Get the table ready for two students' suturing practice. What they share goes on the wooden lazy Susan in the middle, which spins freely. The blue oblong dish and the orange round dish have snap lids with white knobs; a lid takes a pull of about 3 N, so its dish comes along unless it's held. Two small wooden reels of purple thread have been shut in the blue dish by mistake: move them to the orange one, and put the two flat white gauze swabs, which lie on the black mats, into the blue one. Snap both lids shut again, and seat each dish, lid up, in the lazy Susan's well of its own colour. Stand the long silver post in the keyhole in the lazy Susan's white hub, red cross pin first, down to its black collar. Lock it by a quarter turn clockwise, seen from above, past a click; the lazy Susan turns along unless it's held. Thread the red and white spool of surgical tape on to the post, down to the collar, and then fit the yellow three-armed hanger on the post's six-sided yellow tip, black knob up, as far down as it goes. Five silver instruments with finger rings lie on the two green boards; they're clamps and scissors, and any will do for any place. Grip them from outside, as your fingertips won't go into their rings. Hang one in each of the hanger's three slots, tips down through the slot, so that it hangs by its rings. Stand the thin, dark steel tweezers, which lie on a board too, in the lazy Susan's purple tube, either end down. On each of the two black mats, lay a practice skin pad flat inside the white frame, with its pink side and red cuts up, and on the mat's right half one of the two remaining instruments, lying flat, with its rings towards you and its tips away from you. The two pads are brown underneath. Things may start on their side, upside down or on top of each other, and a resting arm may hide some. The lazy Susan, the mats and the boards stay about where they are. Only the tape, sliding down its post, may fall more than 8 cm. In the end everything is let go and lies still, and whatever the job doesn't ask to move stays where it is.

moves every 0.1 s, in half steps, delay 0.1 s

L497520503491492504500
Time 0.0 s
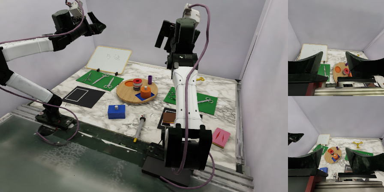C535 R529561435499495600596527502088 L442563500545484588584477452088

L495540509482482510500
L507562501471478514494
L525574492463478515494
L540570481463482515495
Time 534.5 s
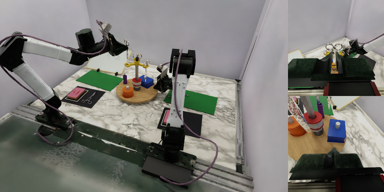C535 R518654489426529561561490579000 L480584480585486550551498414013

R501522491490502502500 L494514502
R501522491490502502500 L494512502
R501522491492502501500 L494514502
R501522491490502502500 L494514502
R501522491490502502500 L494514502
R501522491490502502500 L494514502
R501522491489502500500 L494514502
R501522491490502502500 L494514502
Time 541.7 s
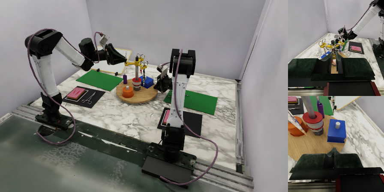C535 R518654489426529561561490579000 L477604487599487500500501400013

R501522491490502502500 L501504502
R501522491490502502500
R501522491490502502500
R501522491490502502500
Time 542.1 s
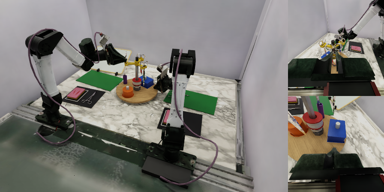C535 R518654489426529561561490579000 L477604487599487500500501400013

R501522491490502502500
R501522491489502500500
R501522491489502500500
R501522491490502502500
R501522491490502502500
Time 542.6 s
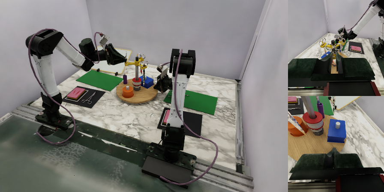C535 R518654489426529561561490579000 L477604487599486500500501400013

R501522491490502502500 L499504503
R501522491489502500500 L499504503
R501522491490502502500
R501522491490502502500
R501522491490502502500
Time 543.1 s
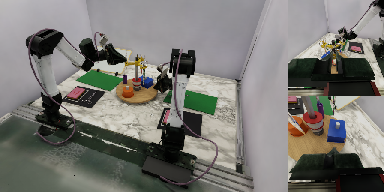C535 R518654489426529561561490579000 L477604487599486500500500400013

R501522491490502502500
R501522491490502502500 L500506500496494502490
R501522491490502502500 L501508502496490502490
R501522491489502500500 L498510496496488502490
R501522491489502500500 L498512490497488503490
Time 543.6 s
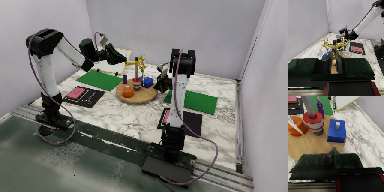C535 R518654489426529561561490579000 L477604489599486504504499400013

R501522491489502500500 L499508481499492503490
R501522491490502502500 L502498478
R501522491490502502500 L500492480
R501522491489502500500 L501490487
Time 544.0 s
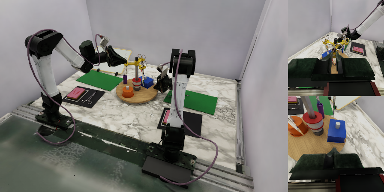C535 R518654489426529561561490579000 L477607488599487509509497400013

R501522491489502500500 L501490487504502500518
R501522491490502502500 L500490485506504500518
R501522491490502502500 L500490485506504500517
R501522491489502500500 L500490485506504500500
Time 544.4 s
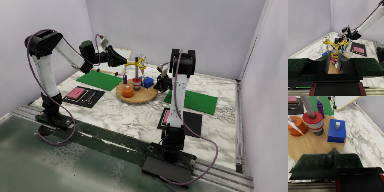C535 R518654489426529561561490579000 L477607488599487510510496401029

R501522491489502500500 L500490485506504500500
R501522491489502500500 L500492485504504500500
R501522491490502502500 L501494487
R501522491490502502500 L500502489
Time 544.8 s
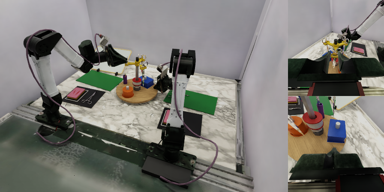C535 R518654489426529561561490579000 L477605488599486510510499400030

R501522491489502500500 L501508493
R501522491489502500500 L492508490498504501500
R501522491490502502500 L486502486500508500500
R501522491490502502500 L470506486498508501500
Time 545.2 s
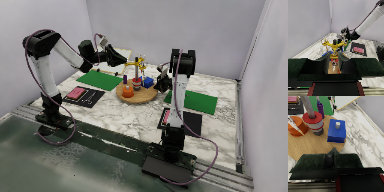C535 R518654489426529561561490579000 L477605486599486509509499400030

R501522491489502500500 L459502491500506500500
R500522489489502500500 L444516500492500506500
R500522489487502501500 L433532511484492513500
R498514490487502501500 L426528516484484518500
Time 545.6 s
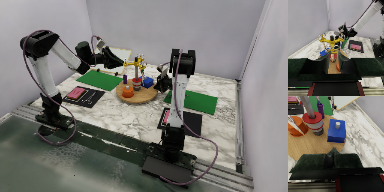C535 R518654489426529561561490579000 L472608484599489506506498400030

R499508492487502501500 L424522516484478524500
R501498491486502502500 L430504514485474526540
R502490488486502502500 L436496514484472528540
R507474491484506504500 L452498514484478524540
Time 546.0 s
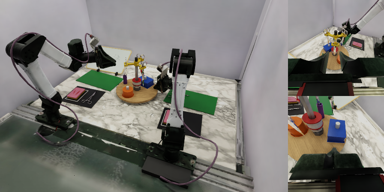C535 R518654489426530560561492579000 L461607485599497516516495401055

R512458493486510504500 L465498521488480518519
R520446502485518506500 L480504526489486511514
R529434512485528506500 L490506522492492506505
R533436512482536510540 L494498522496494502500
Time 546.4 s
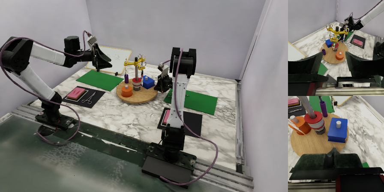C535 R519654486427535559564503577000 L457607483597507522522491403087

R534438510480542510540 L496490521
R532438510479544513540 L497488523
R525436509481544517528 L497488523
R521426513485544517525 L497488523
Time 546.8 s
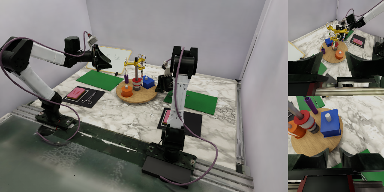C535 R524655484439545565578519560046 L456608483597508522523490403087

R517422515488544518515 L497488523
R518412523492544516500 L498488520
R517404530494544518500 L498488516
R517404530494544518500 L499492509
